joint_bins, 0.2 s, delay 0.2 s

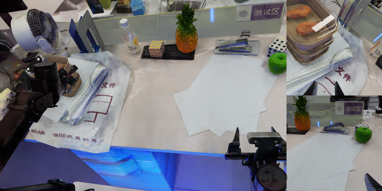R joints 5 2 1 -1 1 3, 243 -278 148, 99 9 -8, 9 -99 -5, 88. L joints -6 66 65 -32 -30 -37, 352 343 269, 76 40 -51, 58 -77 27, 17. Camera -121 -192 834, 55 31 -77, 18 -95 -24

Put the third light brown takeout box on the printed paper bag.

128 128 128 128 128 128 255 145 165 186 80 135 106 36
